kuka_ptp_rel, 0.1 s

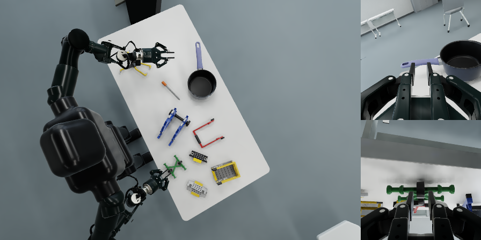R joints -43 -23 65 110 23 -3 14, 215 -256 34, 75 14 -64, -18 98 1, 24. L joints -61 48 11 -80 -78 -23 -14, 536 291 218, 90 -32 -28, -40 -87 -30, 24. Camera 320 -207 1512, 7 13 -99, 88 -47 0

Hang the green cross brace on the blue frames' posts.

R: PTP_REL {A1 0.20, A2 0.10, A3 -0.04, A4 -0.33, A5 0.00, A6 0.14, A7 -0.08}
R: GRIP(23.5)
